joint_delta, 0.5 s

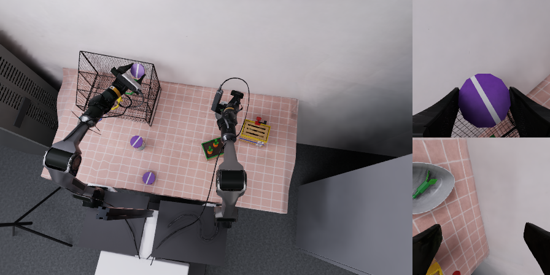R joints 6 104 -73 -39 20 -39, 500 -276 168, 71 -15 -68, 66 -16 73, 99. L joints -7 102 -73 62 -20 -37, 529 162 288, 89 -38 -25, -45 -80 -39, 59. Camera -6 -209 1212, 29 4 -96, 14 -99 1

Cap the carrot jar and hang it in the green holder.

R431536365693779243501 L430472439318768658459
